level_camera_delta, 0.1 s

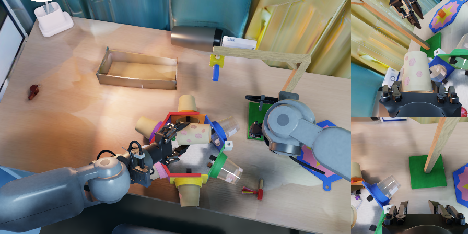R 242 916 357, 6 95 30, 98 0 -19, 45. L 36 928 365, 68 44 58, 7 75 -66, 63. Camera 1089, 0 91 41, 100 0 0

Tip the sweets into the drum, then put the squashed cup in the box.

R500500500500500500499 L488491512509505516459
